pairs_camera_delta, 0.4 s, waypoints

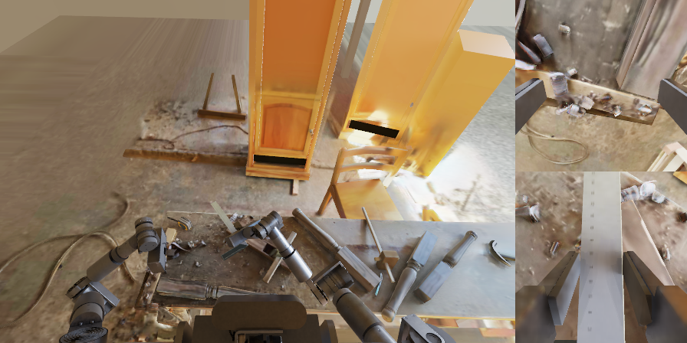R -95 289 1208, -34 24 91, 81 -41 41, 29. L -392 385 1104, -2 69 72, 19 72 -67, 76. Camera 1211, 3 -69 -73

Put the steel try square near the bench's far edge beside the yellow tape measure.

R: position x=-80 y=+20 z=+55 rotation rx=+0.1 ry=-2.7 rz=-3.1 grip=-29 | L: position x=+0 y=+0 z=+0 rotation rx=+0.0 ry=-0.1 rz=+0.0
